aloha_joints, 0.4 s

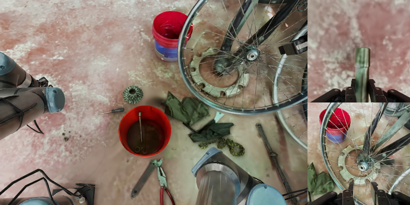R joints 45 -126 110 -95 -71 118, 379 -375 428, 47 0 -88, 31 -93 17, 34. L joints 89 -83 131 -149 -79 -45, 464 485 63, 18 19 -97, -71 71 0, 26. Camera 78 5 765, 42 -4 -91, -5 -100 2
[1.550, -1.441, 2.289, -2.606, -1.377, -0.782, 0.30, 0.786, -2.194, 1.922, -1.667, -1.233, 2.057, 0.39]

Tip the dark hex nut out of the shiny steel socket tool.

[1.274, -1.519, 2.593, -3.014, -0.980, -0.967, 0.00, 0.786, -2.194, 1.922, -1.667, -1.233, 2.057, 0.39]
